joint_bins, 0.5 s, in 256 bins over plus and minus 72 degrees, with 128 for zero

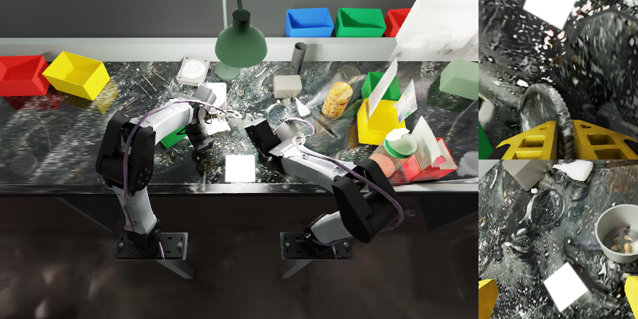R joints 36 80 42 -14 39 66, 326 -137 112, 76 -22 -62, -52 -78 -35, 94. L joints -24 104 73 -51 1 37, 324 104 60, 11 -7 -99, -87 -49 -6, 11. Camera -181 -16 890, 48 0 -88, 0 -100 0

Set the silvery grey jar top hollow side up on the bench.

128 127 127 129 128 127 255 128 128 128 128 128 128 0
